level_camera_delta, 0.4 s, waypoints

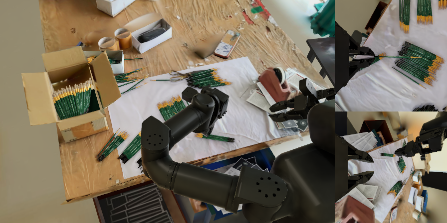R 417 1025 744, -74 64 21, 27 0 96, 31. L 158 1099 700, 0 100 0, 63 0 77, 4. Camera 1149, 0 81 59, 100 0 0

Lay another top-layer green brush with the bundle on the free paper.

R500500500500500500501 L581506481500467499496
